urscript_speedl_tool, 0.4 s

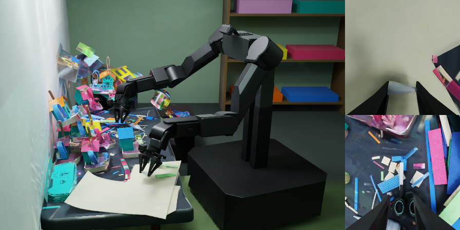R -285 750 1960, -14 91 -40, -80 14 59, 35. L -111 767 1419, -36 84 -41, -83 -8 55, 39. Camera 810, 0 34 94, 100 0 0

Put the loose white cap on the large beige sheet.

speedl(in_tool([-0.001, 0.002, -0.001, 0.00, 0.00, 0.00]), a=5) # right
rq_move(164) # right
speedl(in_tool([0.001, -0.001, 0.001, 0.00, 0.00, 0.00]), a=5) # left
rq_move(206) # left
